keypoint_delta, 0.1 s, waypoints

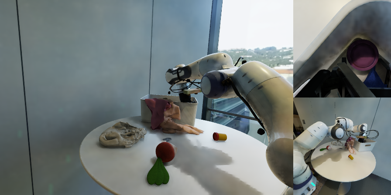R 290 273 1009, 20 96 -19, -89 9 -46, 51. Camera 331, 1 15 99, 100 -4 0

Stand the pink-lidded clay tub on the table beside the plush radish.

R499502500462504482541496521
